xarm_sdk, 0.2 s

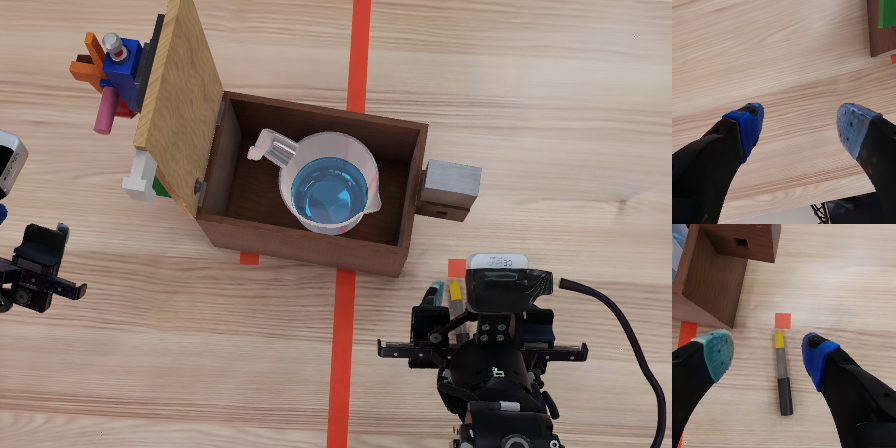R 250 -110 109, 70 3 -71, 3 -100 -1, 45. L 270 260 181, 48 -10 -87, -27 -96 -4, 48. Camera 128 1 819, 24 1 -97, 6 -100 0
right.set_servo_cartesian([250.5, -110.0, 109.3, -179.1, -44.4, 1.3])
right.set_gripper_position(401)
left.set_servo_cartesian([270.2, 260.5, 181.1, -177.7, -29.3, -16.6])
left.set_gripper_position(432)

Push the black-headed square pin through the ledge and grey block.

right.set_servo_cartesian([220.5, -121.6, 84.2, -179.2, -44.0, 4.4])
right.set_gripper_position(369)
left.set_servo_cartesian([270.2, 260.4, 181.1, -177.8, -29.3, -16.6])
left.set_gripper_position(440)
